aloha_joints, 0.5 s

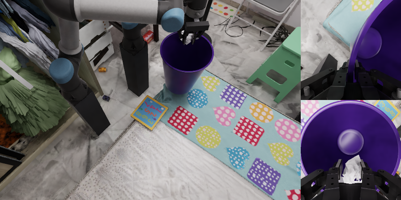R joints -141 -72 75 -93 -90 84, 406 245 887, 1 0 -100, -71 -71 0, 31. L joints -184 -118 134 -113 -95 -49, 314 339 783, 10 -10 -99, 70 -70 14, 8. Camera 722 -390 1578, -31 35 -89, 75 66 -1
[-3.213, -2.052, 2.338, -1.968, -1.662, -0.863, 0.09, -2.468, -1.255, 1.309, -1.630, -1.573, 1.459, 0.37]

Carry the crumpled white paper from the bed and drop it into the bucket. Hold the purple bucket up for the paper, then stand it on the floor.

[-3.218, -2.048, 2.341, -1.973, -1.661, -0.869, 0.00, -2.471, -1.255, 1.309, -1.631, -1.573, 1.456, 0.00]
